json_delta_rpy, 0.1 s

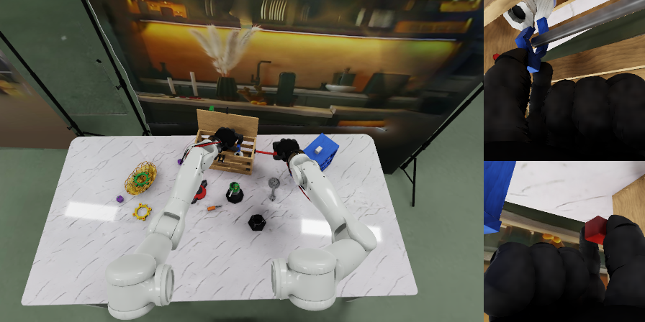R 588 -227 133, 13 63 -77, -98 22 1, 16, tips 4 -132 190, 6 -170 191, 10 -130 121, 20 -128 110, 29 -125 98. L 620 -65 160, -10 -51 -85, 97 -23 2, 12, tips -34 144 181, -34 177 181, -16 137 116, -2 136 108, 9 134 100. Camera -108 -41 1298, 50 -2 -87, -4 -100 0

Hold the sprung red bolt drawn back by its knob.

{"right": {"grip": 0.00}, "left": {"position": {"x": 1.2, "y": 7.2, "z": -0.3}, "grip": 0.00}}
